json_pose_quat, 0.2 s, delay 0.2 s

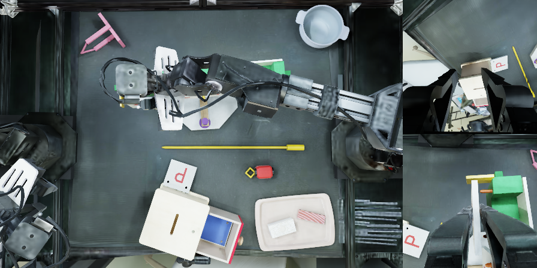R 99 124 270, -6 71 -70, 100 7 -2, 7. L -99 306 291, -14 -20 -97, 84 -55 -1, 32. Camera 4 -9 862, 4 1 -100, 0 -100 -1
{"right": {"position": [0.099, 0.124, 0.270], "rotation": [0.289, -0.632, -0.672, -0.256], "gripper": 0.007}, "left": {"position": [-0.099, 0.306, 0.291], "rotation": [0.056, 0.872, 0.474, -0.111], "gripper": 0.032}}

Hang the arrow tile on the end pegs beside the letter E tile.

{"right": {"position": [0.098, 0.128, 0.265], "rotation": [0.289, -0.633, -0.672, -0.253], "gripper": 0.000}}
